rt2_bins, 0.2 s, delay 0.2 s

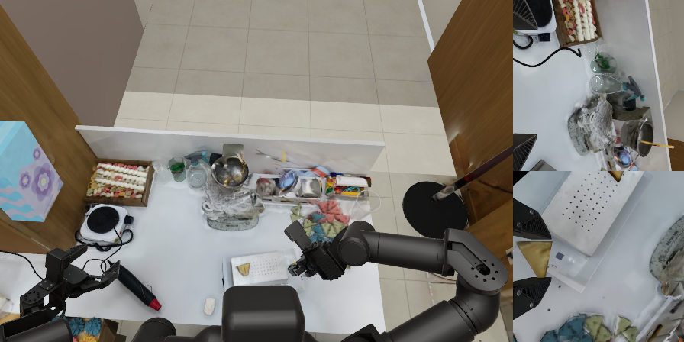R 303 -129 186, 19 20 -96, 68 -73 -1, 47. L 265 440 315, 76 -30 -58, -37 -93 0, 108. Camera -6 7 1316, 49 2 -87, 6 -100 1

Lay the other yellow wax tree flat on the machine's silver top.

0 125 160 130 129 129 168 171 128 128 128 128 128 128 0
